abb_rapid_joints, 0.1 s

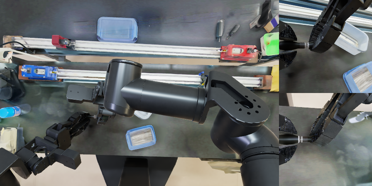R joints -55 -5 91 -83 -52 65 24, 202 136 75, -39 32 -86, 91 -1 -41, 23. L joints 42 65 -24 -125 -27 16 -7, 197 196 75, 45 -45 -77, -87 -1 -50, 21. Camera 289 -19 861, 1 1 -100, 3 -100 -1
T_ROB_R: MoveAbsJ [-54.7,-4.7,90.9,-83.4,-51.8,65.2,24.3], vmax, fine, tool0;
T_ROB_R: g_MoveTo 23.1;
T_ROB_L: MoveAbsJ [41.9,64.5,-23.9,-125.4,-27.1,15.6,-6.9], vmax, fine, tool0;
T_ROB_L: g_MoveTo 21.1;

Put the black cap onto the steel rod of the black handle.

T_ROB_R: MoveAbsJ [-54.6,-4.2,90.8,-82.9,-51.7,65.2,24.3], vmax, fine, tool0;
T_ROB_R: g_MoveTo 0.0;
T_ROB_L: g_MoveTo 0.0;
